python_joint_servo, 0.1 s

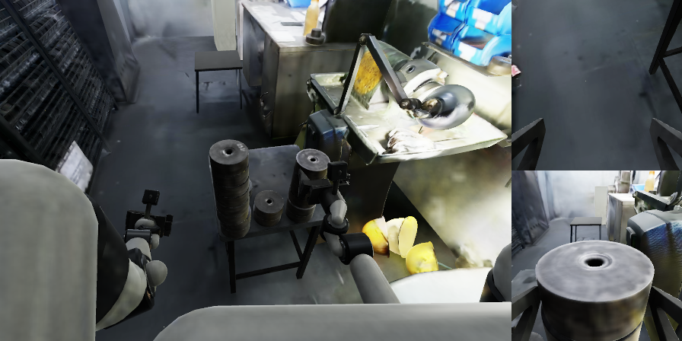R joints 21 13 -7 -110 4 -4 -4, 580 -147 227, 98 18 0, 18 -98 0, 89. L joints -12 4 26 -41 -23 -1 -15, 577 361 -1, 75 10 -66, -2 -98 -18, 89. Torso joints 553. Base. Camera 64 58 723, 72 -5 -69, -3 -100 4
right.servo_j([0.361, 0.231, -0.115, -1.919, 0.065, -0.071, -0.063])
right.gripper.move(0.089)
left.servo_j([-0.201, 0.062, 0.457, -0.715, -0.403, -0.021, -0.259])
left.gripper.move(0.089)
torso.move(0.553)
base.move(0.000, 0.000, 0.000)

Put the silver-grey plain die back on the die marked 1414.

right.servo_j([0.368, 0.238, -0.112, -1.934, 0.068, -0.067, -0.063])
right.gripper.move(0.072)
